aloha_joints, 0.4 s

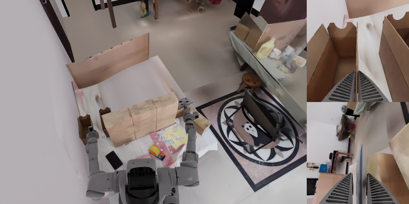R joints -31 -12 13 -50 83 -14 3, 756 -410 182, 94 -6 -33, -33 -13 -93, 35. L joints 55 14 -14 -98 -8 50 3, 572 484 122, 68 28 -68, 24 -96 -17, 5. Camera -174 -43 1602, 57 -3 -82, -7 -100 -1
[0.966, 0.250, -0.245, -1.704, -0.133, 0.865, 0.053, 0.04, -0.548, -0.203, 0.219, -0.873, 1.447, -0.242, 0.054, 0.29]

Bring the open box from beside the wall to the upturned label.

[1.057, 0.176, -0.285, -1.913, -0.163, 0.960, 0.090, 0.01, -0.678, -0.195, 0.241, -1.087, 1.480, -0.266, -0.036, 0.30]
